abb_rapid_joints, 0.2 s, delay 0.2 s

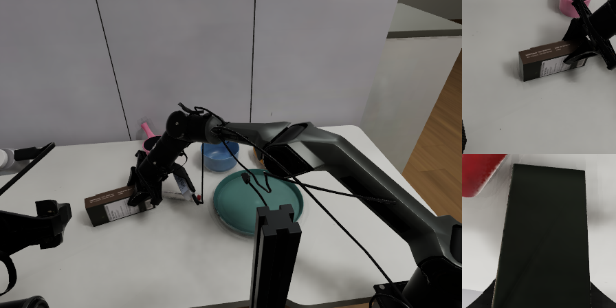R joints 46 156 -136 36 54 101, 343 210 47, -9 64 -76, -96 -27 -11, 28. L joints 3 3 -27 -6 64 1, 111 288 253, 83 -8 -56, -5 -100 8, 100. Camera -194 54 563, 79 -12 -61, -15 -99 0
T_ROB_R: MoveAbsJ [46.0,155.7,-136.5,36.4,54.3,100.6], vmax, fine, tool0;
T_ROB_R: g_MoveTo 28.2;
T_ROB_L: MoveAbsJ [2.7,3.4,-27.3,-5.5,64.2,1.2], vmax, fine, tool0;
T_ROB_L: g_MoveTo 99.8;

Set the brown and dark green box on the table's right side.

T_ROB_R: MoveAbsJ [46.1,153.8,-137.5,35.1,56.5,102.8], vmax, fine, tool0;
T_ROB_R: g_MoveTo 22.3;
